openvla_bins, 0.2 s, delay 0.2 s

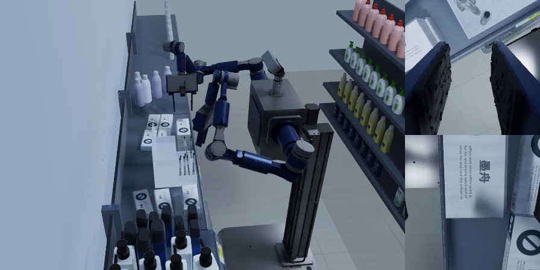R -98 -134 2054, 3 94 33, -100 6 -8, 80. L -8 29 1730, -20 84 51, 40 -41 82, 23. Camera 1227, 0 -83 -56

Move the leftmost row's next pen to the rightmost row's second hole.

128 128 128 128 128 128 235 119 139 142 128 105 95 71
